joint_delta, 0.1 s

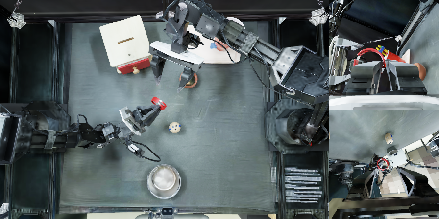R joints -35 32 -28 46 102 93, 122 -9 210, -72 18 -67, -45 -86 26, 61. L joints -9 15 51 -36 -75 82, 61 21 158, 42 -90 5, -31 -20 -93, 3. Camera 3 -6 849, 8 1 -100, 0 -100 -1

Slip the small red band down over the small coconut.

R499515470520505503501 L498518485483472528497
